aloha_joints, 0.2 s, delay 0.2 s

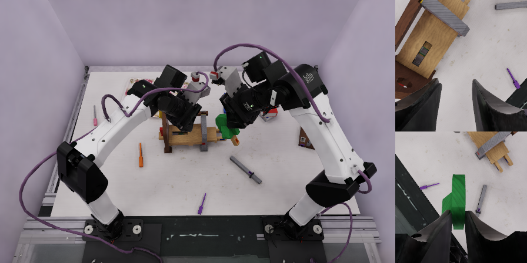R joints 39 94 126 -88 -16 -11, 221 -74 346, 27 54 -80, 83 -55 -9, 14. L joints -35 96 95 -58 14 10, 297 54 217, 29 -50 -82, -78 -62 11, 40. Camera -189 24 952, 53 -1 -85, 0 -100 0
[-0.614, 1.667, 1.663, -1.004, 0.245, 0.175, 0.47, 0.678, 1.637, 2.202, -1.536, -0.271, -0.195, 0.16]

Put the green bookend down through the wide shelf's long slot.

[-0.577, 1.727, 1.722, -1.004, 0.418, 0.333, 0.47, 0.656, 1.589, 2.282, -1.507, -0.274, -0.404, 0.00]
